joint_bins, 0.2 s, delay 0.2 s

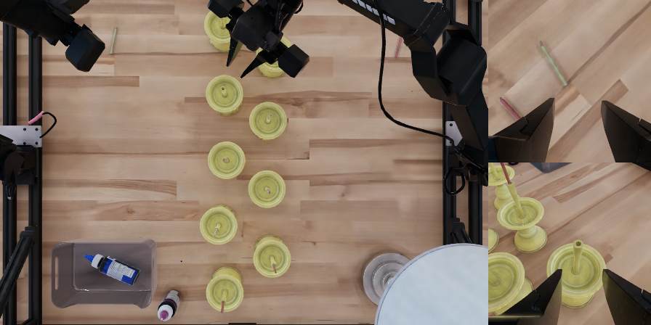R joints -35 137 126 -74 -53 -82, 168 6 143, -62 51 -60, 64 77 -1, 28. L joints 65 88 56 -50 18 15, 232 296 88, -1 -33 -94, -66 -71 25, 33. Camera -7 -5 852, 0 0 -100, 0 -100 0

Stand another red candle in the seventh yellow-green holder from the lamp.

128 128 128 128 128 128 95 130 132 130 125 121 117 106
